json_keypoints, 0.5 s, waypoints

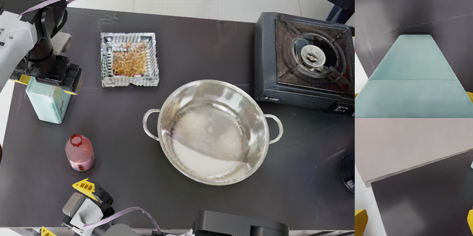R 159 140 69, 52 82 -23, 85 -53 1, 94. L 428 186 106, 0 1 -100, -21 -98 -1, 85. Camera 8 24 861, 41 -15 -90, -5 -99 14
{"right": {"points": [96.5, 41.2, 96.5, 110.3, 170.3, 68.4, 206.9, 109.8, 69.2]}, "left": {"points": [428.1, 185.6, 225.8, 416.8, 134.9, 105.5, 439.3, 237.9, 106.2]}}

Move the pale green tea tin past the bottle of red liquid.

{"right": {"points": [96.2, 41.0, 96.3, 110.1, 170.2, 68.6, 206.7, 109.7, 69.6]}, "left": {"points": [427.1, 185.4, 225.8, 417.2, 146.2, 105.5, 434.8, 226.9, 106.1]}}
